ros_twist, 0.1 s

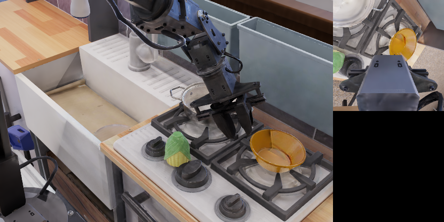R 309 -32 80, 25 -40 -88, 53 -71 47, 19. Camera -59 -317 432, 52 62 -58, 77 -64 0

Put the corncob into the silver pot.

twist: {linear: {x: -0.061, y: 0.062, z: -0.002}, angular: {x: 0.52, y: 0.29, z: -0.50}}
gripper: {position: 0.021}
